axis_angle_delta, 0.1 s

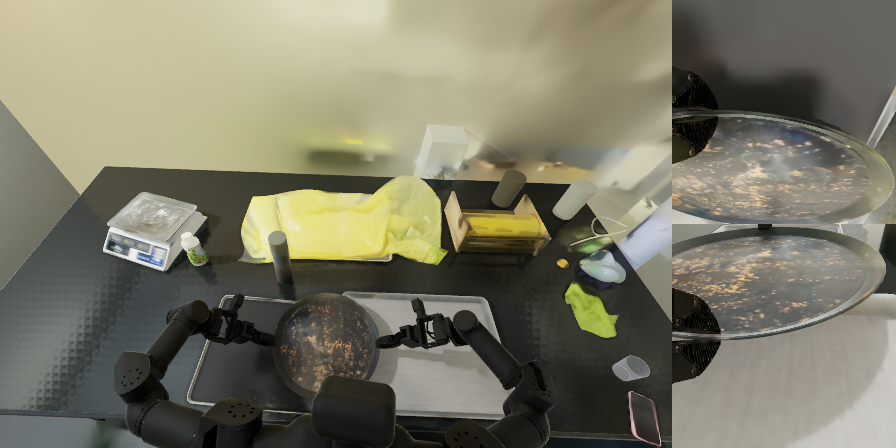R 387 -116 66, -4 74 -67, 4 -67 -74, 5. L 354 289 66, 6 -74 -67, 5 -67 74, 4. Camera -42 39 1235, 65 4 -76, 9 -100 2

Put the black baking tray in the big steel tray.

right position: 0.0 1.6 0.2; rotation: 0.08 0.02 1.00 0.9; gripper: 0.0
left position: -0.2 1.0 0.3; rotation: -0.76 -0.07 0.65 0.9; gripper: 0.0
